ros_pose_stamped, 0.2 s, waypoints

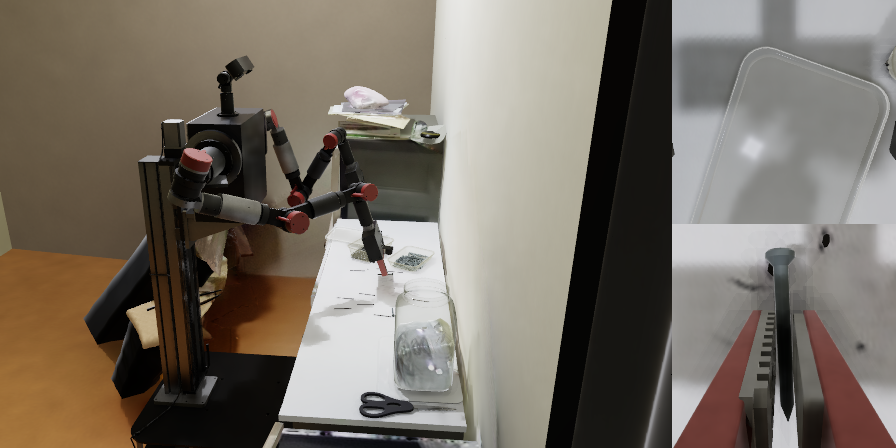R 491 25 36, 33 1 -94, 0 -100 -1, 5. L 401 412 139, 33 1 -94, 2 -100 0, 70. Camera 517 -1775 859, -10 93 -34, 99 10 0
right_pose: {position: {x: 0.4909, y: 0.0246, z: 0.0363}, orientation: {x: -0.986, y: 0.002, z: -0.169, w: 0.004}}
right_gripper: {position: 0.0055}
left_pose: {position: {x: 0.4014, y: 0.4121, z: 0.1391}, orientation: {x: -0.986, y: -0.008, z: -0.169, w: 0.004}}
left_gripper: {position: 0.0700}

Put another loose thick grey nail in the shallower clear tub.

right_pose: {position: {x: 0.4949, y: 0.0277, z: 0.0371}, orientation: {x: -0.984, y: -0.002, z: -0.177, w: 0.008}}
right_gripper: {position: 0.0000}
left_pose: {position: {x: 0.4015, y: 0.4120, z: 0.1390}, orientation: {x: -0.986, y: -0.008, z: -0.169, w: 0.003}}
